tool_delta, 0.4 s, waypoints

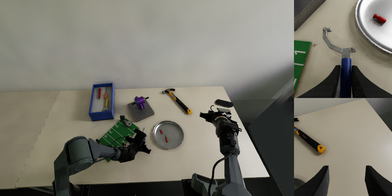R 349 630 414, 25 65 72, 94 1 -33, 47. L -31 846 376, 31 70 65, 86 9 -50, 13. Camera 895, 0 77 64, 100 0 0

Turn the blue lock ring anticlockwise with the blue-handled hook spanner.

R500500500500500500499 L530500487493517461487
